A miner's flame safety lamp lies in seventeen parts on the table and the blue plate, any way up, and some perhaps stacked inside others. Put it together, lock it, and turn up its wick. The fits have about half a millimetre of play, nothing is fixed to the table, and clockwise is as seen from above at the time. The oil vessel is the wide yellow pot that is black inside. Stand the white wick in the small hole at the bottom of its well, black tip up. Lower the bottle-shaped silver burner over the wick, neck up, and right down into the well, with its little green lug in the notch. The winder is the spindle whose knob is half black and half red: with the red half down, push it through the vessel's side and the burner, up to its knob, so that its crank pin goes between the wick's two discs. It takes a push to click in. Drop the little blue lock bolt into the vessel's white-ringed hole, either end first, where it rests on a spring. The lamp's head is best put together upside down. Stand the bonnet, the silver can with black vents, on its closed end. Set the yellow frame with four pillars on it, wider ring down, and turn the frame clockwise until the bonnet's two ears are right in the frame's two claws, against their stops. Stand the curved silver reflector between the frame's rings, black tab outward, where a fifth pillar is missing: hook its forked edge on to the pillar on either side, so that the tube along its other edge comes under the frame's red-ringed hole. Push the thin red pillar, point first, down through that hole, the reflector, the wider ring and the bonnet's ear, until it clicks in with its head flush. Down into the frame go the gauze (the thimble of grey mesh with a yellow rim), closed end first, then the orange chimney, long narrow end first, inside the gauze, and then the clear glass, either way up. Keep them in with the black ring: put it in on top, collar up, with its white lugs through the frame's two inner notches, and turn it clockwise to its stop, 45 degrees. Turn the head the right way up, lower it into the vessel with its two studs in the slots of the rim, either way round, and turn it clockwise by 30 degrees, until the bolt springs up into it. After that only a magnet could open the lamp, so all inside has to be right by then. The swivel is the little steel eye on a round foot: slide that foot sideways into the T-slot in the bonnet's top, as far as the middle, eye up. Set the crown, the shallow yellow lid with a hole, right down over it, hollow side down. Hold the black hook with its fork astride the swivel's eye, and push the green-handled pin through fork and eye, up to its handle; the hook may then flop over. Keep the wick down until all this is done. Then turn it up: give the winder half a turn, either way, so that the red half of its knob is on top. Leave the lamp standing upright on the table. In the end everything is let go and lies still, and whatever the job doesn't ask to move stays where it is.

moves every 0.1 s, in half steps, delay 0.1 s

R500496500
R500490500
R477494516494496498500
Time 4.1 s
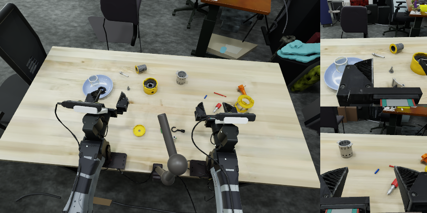C561 R568675353501512599600498499093 L450668364511502599599501489093

R456498529488492497500
R443500540484490495500
R449492542486494495500
R447486546488496495500
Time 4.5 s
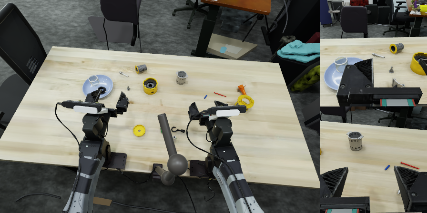C561 R559679357492522597600496509093 L450668364511502599599501489093

R443484548488494497500
R461478539
R457476541496496500500
R445478544494494500500
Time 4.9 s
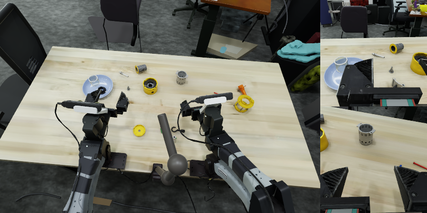C561 R550682363488534593599493515093 L450668364511502599599501489093

R439474547494492500500
R435480547490490503500
R429482547490486503500
R419484548488484503500
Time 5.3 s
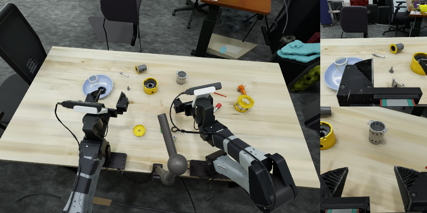C561 R541684369484543589597491522093 L450668364511502599599501489093

R432486535490486505500
R431488537488484505500
R423488544486484505500
R410490551484482503500
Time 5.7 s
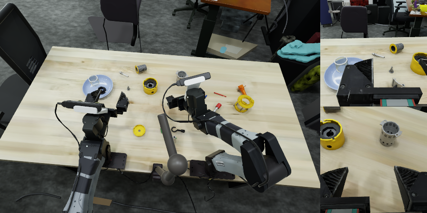C561 R532686375479552583595491529093 L450668364511502599599501489093

R430484535492486505500
R430484535492486505500
R425490540488484501500
R410494551484480499500
